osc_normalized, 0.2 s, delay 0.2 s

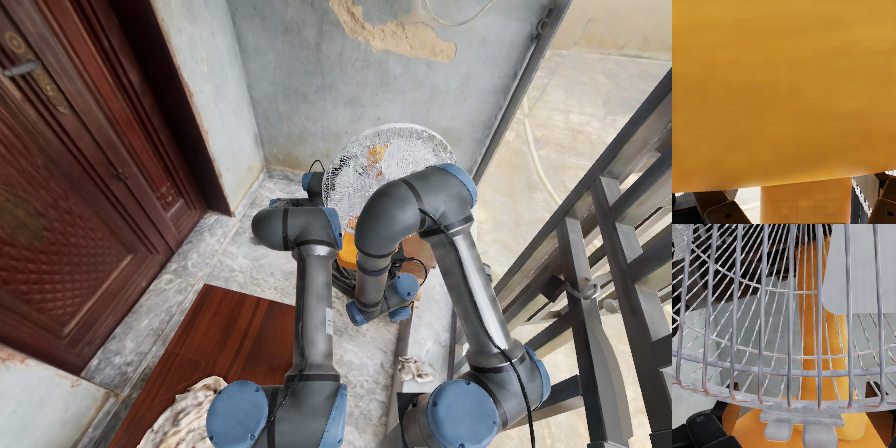R 626 -132 210, 98 15 12, 16 -99 -6, 82. L 762 -169 345, -13 -98 15, -99 14 6, 78. Camera -103 27 1153, 63 0 -77, 0 -100 0

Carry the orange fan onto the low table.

[-0.003, 0.062, 0.007, 0.004, -0.006, 0.022, -0.88, 0.002, 0.076, 0.010, -0.003, -0.006, 0.028, -0.76]
